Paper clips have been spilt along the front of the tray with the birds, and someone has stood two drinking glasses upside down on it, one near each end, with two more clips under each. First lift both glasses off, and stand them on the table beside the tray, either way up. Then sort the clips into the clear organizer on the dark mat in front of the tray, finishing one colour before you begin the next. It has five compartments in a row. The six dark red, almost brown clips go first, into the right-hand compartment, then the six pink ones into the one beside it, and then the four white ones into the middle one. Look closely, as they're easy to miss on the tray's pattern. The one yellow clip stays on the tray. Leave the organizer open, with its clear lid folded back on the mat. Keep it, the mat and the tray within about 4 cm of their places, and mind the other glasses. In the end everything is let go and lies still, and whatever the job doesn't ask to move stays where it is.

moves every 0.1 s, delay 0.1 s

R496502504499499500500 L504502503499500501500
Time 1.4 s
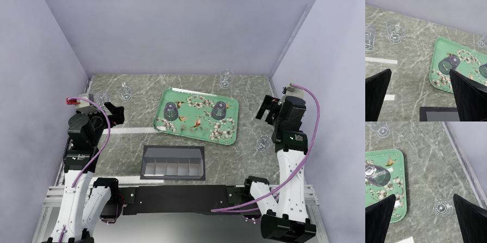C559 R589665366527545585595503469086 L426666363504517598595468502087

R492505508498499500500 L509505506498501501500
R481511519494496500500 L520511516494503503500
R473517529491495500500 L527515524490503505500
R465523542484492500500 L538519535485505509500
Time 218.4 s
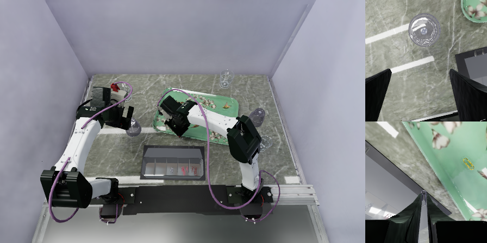C559 R489718359480595523572498569006 L425698365512583555596504473087

R496468456508560504500
R500470456507556503500
R501470461508547504500
R499468465509540505500
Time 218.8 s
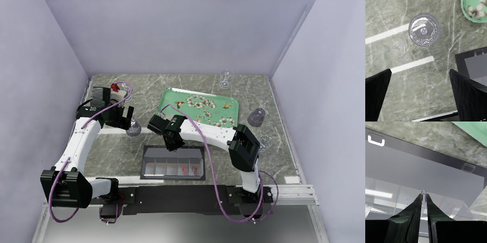C559 R486715342497595532596494528006 L425698365512583555596504473087

R499475471508529504500
R499480474507520504500
R500491484506513504500
R500501491506509504500
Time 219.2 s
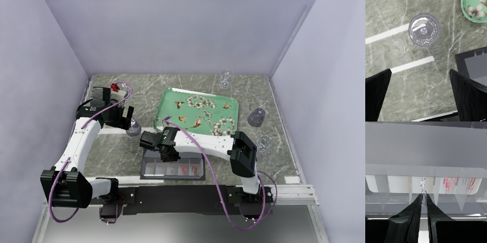C559 R484712329503594535600495505006 L425698365512583555596504473087

R503514500506506503500
R504524505506505502500
R500523509506504504500
R495520511506503505500
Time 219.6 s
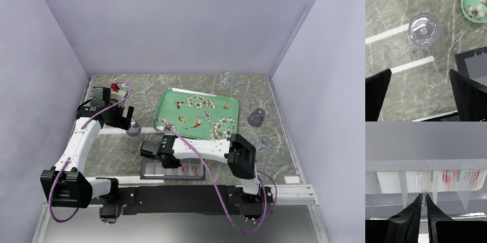C559 R486719325507594534600492500006 L425698365512583555596504473087

R493513512506502505500
R493509512506502505500
R495502511506502504500
R497498511506502503500
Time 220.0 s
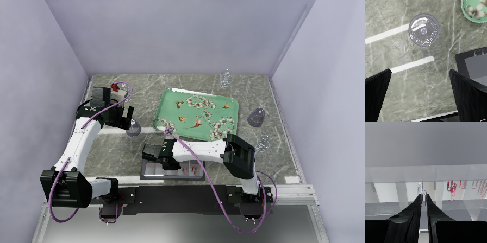C559 R485725325506594535600494500006 L425698365512583555596504473087

R498495510505502503500
R500495510505501502500
R500495510505501502500
R501495510505501501500
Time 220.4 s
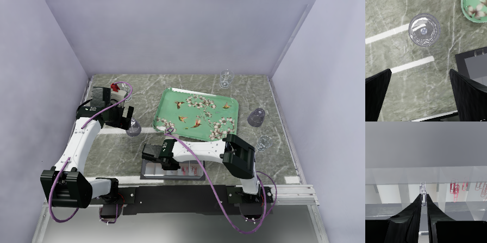C559 R485725326505593535600495499006 L425698365512583555596504473087

R501495508504501501500
R500495507503501502500
R500495505502501502500
R500495503
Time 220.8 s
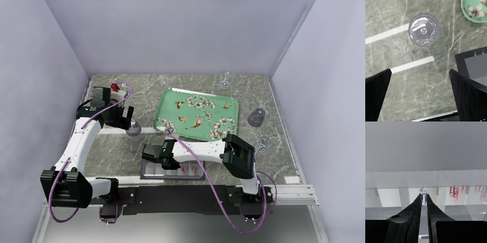C559 R485726327505592538600495499006 L425698365512583555596504473087

R499494502
R499494501
R499494500
R499496500
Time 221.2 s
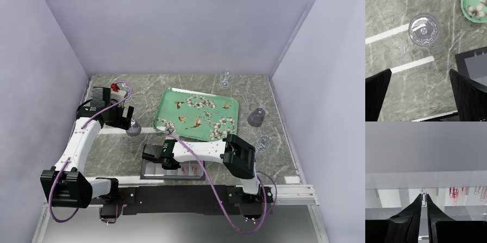C559 R485725328504592539600496499006 L425698365512583555596504473087

hold
hold
hold
hold
R500501500500500499514
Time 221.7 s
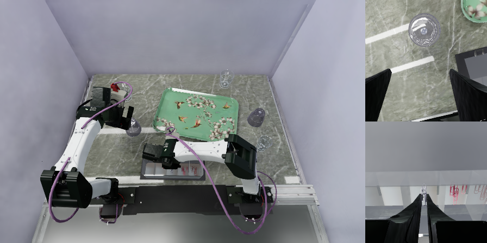C559 R485724328503592539600497499006 L425698365512583555596504473087

R500500499500500499512
R500494499500500499509
R500489500
R500474501
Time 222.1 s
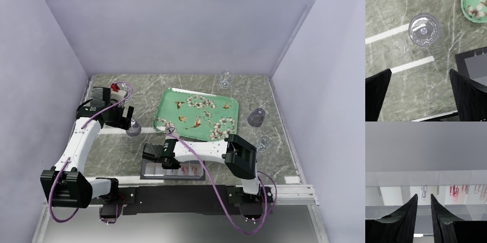C559 R485724328503592539600497499018 L425698365512583555596504473087

R499461502
R504457507500498500500
R512460512500495500500
R524472523500490498500
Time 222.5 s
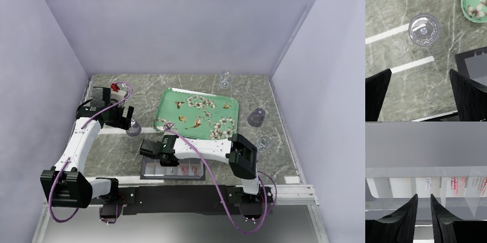C559 R483715329502592540600499499018 L425698365512583555596504473087

R529482531499484498500
R535495541499475497500
R538506547498467497500
R535510551498458499500
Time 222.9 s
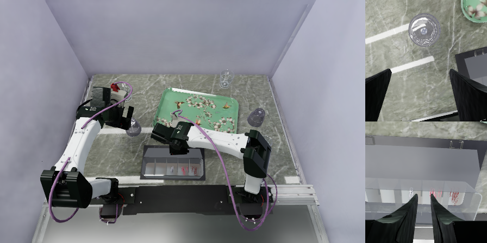C559 R494710340500591541600496508018 L425698365512583555596504473087

R529510553498452501500
R524508553499446503500
R520507552499443504500
R520507551500440505500
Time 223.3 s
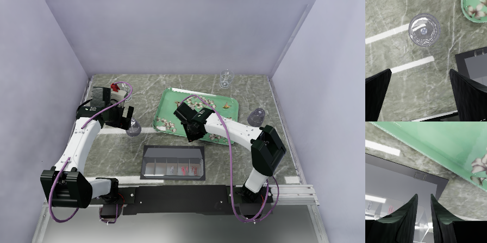C559 R509713357491593535592494540018 L425698365512583555596504473087

R520507551500439505500
R521510551500439505500
R520512553500439505500
R520511551499441506500
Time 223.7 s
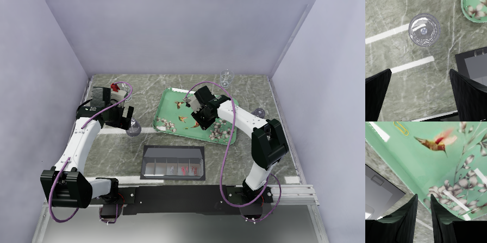C559 R522715373476594526565496576018 L425698365512583555596504473087

R522510547499443506500
R521510542498449506500
R521511536497453505500
R518512530496460505500
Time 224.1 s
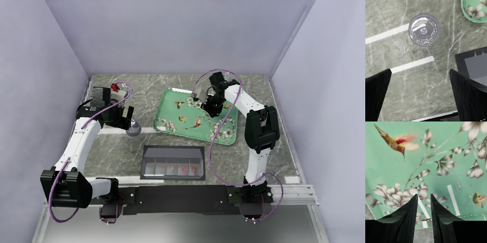C559 R534718391468594514527495596018 L425698365512583555596504473087

R515512525495465506500
R511516517494472506500
R508520512494477506500
R501524502494483506500
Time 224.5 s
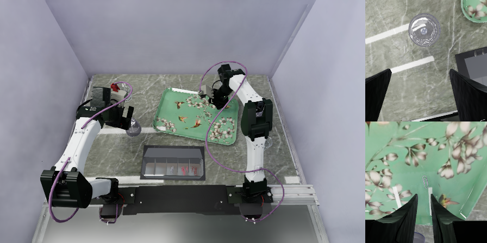C559 R543720403466594505499494600018 L425698365512583555596504473087

R494527496494488507500
R489522493495492507500
R488519494496495508500
R487517494496496507500
